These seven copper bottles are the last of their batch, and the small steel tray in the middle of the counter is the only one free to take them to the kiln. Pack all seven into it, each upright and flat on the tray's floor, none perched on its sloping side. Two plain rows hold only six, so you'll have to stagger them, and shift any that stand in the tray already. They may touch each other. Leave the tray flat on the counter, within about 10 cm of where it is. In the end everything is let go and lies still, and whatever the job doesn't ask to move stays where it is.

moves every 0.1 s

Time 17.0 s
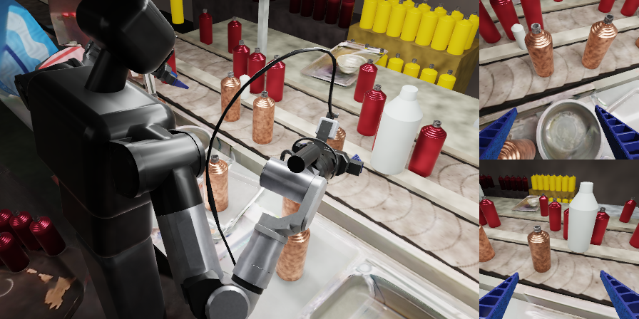C538 R565650454548525584587498451104e495663353 L451659563569561538549499413103e363657514

R493502503500498502460
R487504505500496503460
R470510511496489504460
R456515516492483504477
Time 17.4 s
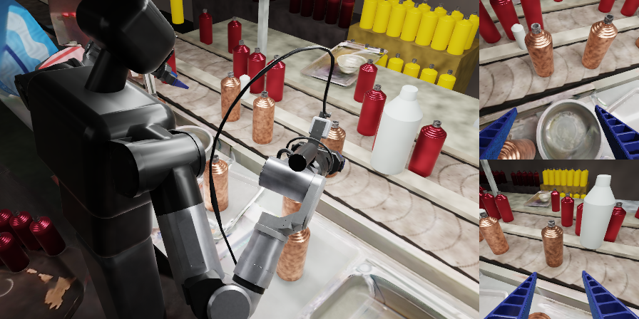C538 R556653457537530588592501461054e497661351 L451659563569561538549499413103e363657514

R448517519489477503490
R443519520488473503500
R447518519487472502500
R449517519486472501500
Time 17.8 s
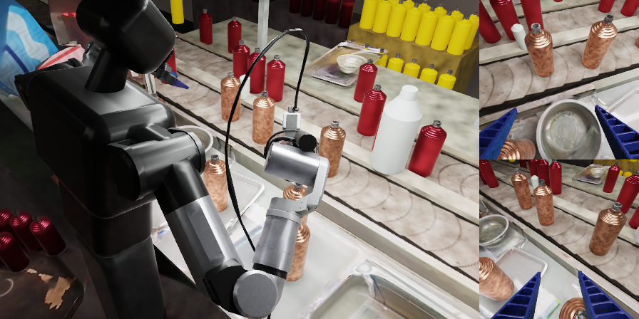C538 R535659464504545589600500495049e506654351 L451659563569561538549499413103e363657514

R451516518486472499500
R450517518487472497500
R450517518487472496500
R447517518487471495500
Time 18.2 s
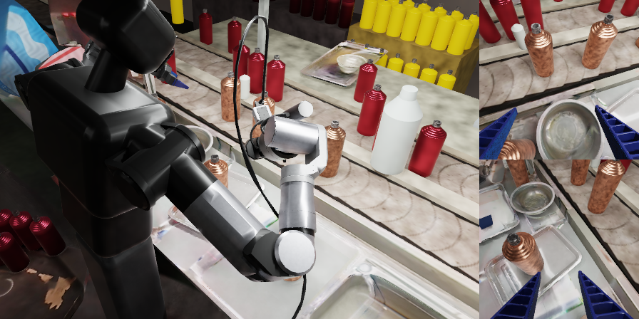C538 R511667473469564570591500541049e523646367 L451659563569561538549499413103e363657514

R447516519489473494500
R445516520490474494500
R453514517493480495500
R462512514495485496500
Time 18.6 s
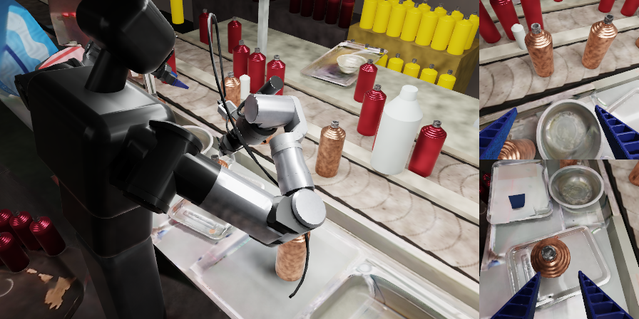C538 R490673480455575549573500568049e529644388 L451659563569561538549499413103e363657514

R476509508497492497500
R485505506499497499500
R493502502
R497500500
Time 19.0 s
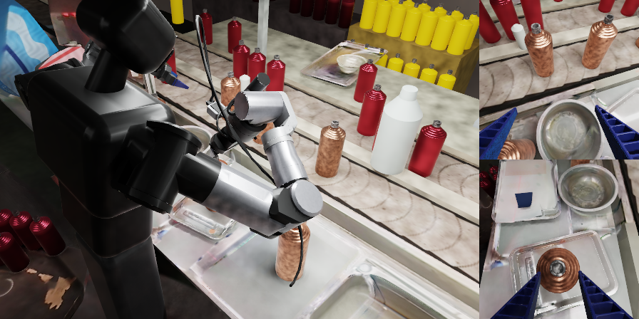C538 R485675482453576545570500572049e529645395 L451659563569561538549499413103e363657514

hold
hold
R498505501
R497510502
R493515502
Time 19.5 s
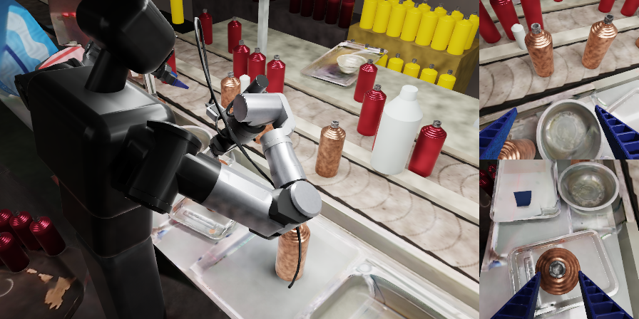C538 R484678483454576545570500572049e528646395 L451659563569561538549499413103e363657514

R493518503
R494515502
R496510501
R498505501
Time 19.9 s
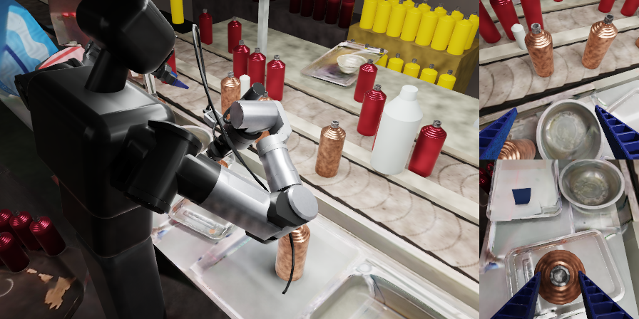C538 R482683483454576545569500572049e526649394 L451659563569561538549499413103e363657514

R499502501
hold
hold
hold
R499501500500500500460 L500500500500500500460
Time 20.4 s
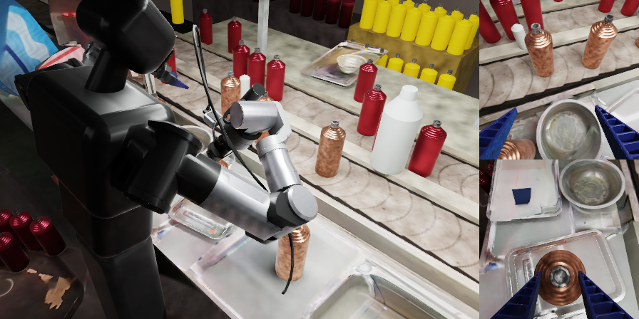C538 R482683483454576545570500572049e526649394 L451659563569561538549499413103e363657514

R499500500500500500460 L500500500500500500460
R499500500500500500467 L500500500500500500460
R499500500500500500477 L500500500500500500478
R499500500500500500477 L500500500500500500491
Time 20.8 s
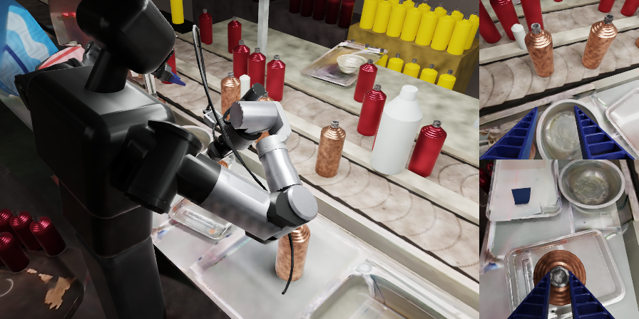C538 R482683483454576545570500572024e526649394 L451659563569561538549499413048e363657514

R499500500500499500477
hold
hold
hold
R499495500 L494503503500500501500
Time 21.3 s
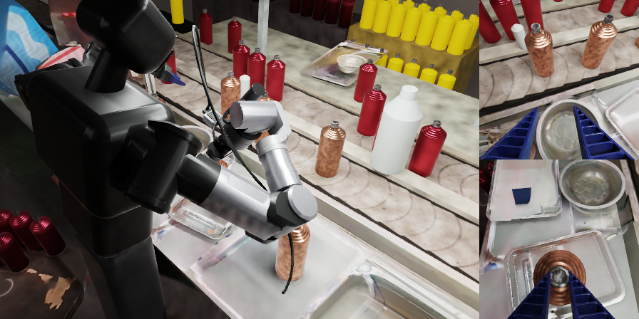C538 R482683483454577544569500572024e526649395 L451659563569561538548499412048e362657513

R498489500 L487507506500500502500
R490489495500497500490 L471515513498501505500
R483491489501494500490 L459521519497502507500
R473495478501488500490 L450525525495501509500
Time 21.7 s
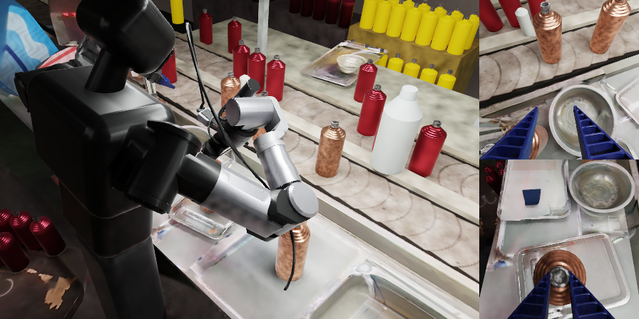C538 R477680479451577541564500577024e527648396 L438666569565568534545501411048e357655511

R467497471501484500490 L446528525494501510500
R469499473500486500490 L453524522495500508500
R474499478500490500490 L462520517496500505500e484487498
R482498486501494500490 L475513511498500503500e487490497
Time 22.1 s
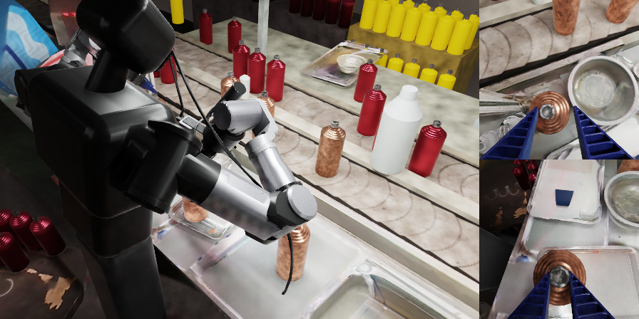C538 R466680469445577531549500587024e526649395 L421675577559576528543500410048e351650511

R489498491 L483509508
R495499497 L493503503
R498499499 L497500501
hold
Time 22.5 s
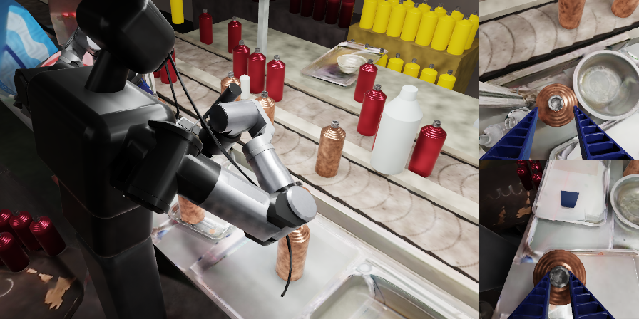C538 R464680468444577531548500588024e526650394 L418676578558576528544500410048e349650510

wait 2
R501503500 L502505501
R503507499 L503510502
R502508499 L506516502
R501507500 L508519503
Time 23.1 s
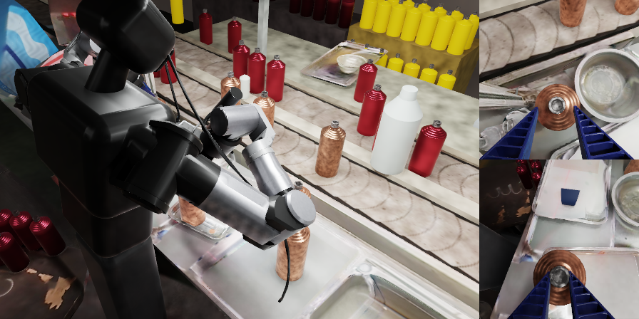C538 R464683467444577531548500588024e525651392 L419681579558576529544500410048e350651510

R500503501 L507515502
L504509501
L502503501
L502501500
